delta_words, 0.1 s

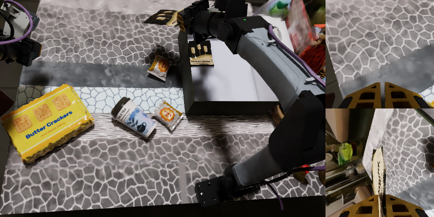R 119 509 488, -50 60 62, 35 80 -49, 3. L -294 587 413, 27 73 62, 92 -1 -39, 0. Camera 730, 12 92 37, 99 -13 0

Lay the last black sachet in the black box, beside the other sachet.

R right 55 up 50 near 3 tipaway 1 cw 13 tipright 1 close 3
